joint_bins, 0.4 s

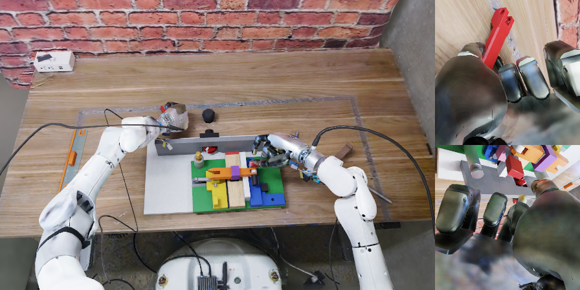R joints -65 -25 4 -118 -22 3 42, 486 -115 157, -2 86 -51, -100 -4 -3, 16, tips 43 -147 237, 44 -171 236, 32 -140 150, 53 -143 142, 67 -149 120. L joints 7 32 60 -61 106 -26 9, 720 155 14, 54 29 -79, 46 -89 -1, 19, tips -4 152 235, -6 185 236, 4 149 142, 22 154 132, 41 162 118. Camera 0 22 1123, 48 -2 -88, -5 -100 0

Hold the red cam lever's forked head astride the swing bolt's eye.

128 128 128 128 128 128 128 50 128 128 128 128 128 128 128 128 128 128 128 128 128 128 128 126 138 122 106 119 115 115 0 128 128 128 128 128 128 128 128 128 128 128 128 128 128 128
